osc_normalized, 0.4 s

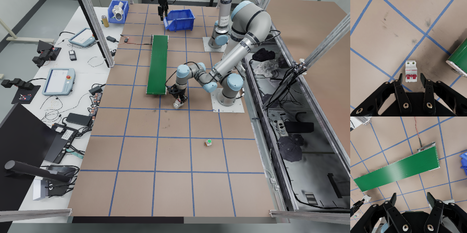R 531 -207 334, -12 17 -98, -34 -93 -12, 89. L 394 436 74, 0 0 -100, 62 -79 0, 58. Camera 459 1145 1037, -3 -50 -86, -100 -1 4

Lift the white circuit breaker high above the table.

[0.000, 0.003, 0.002, 0.071, 0.125, -0.165, -1.00, 0.004, 0.002, -0.031, 0.000, 0.000, 0.000, -0.30]
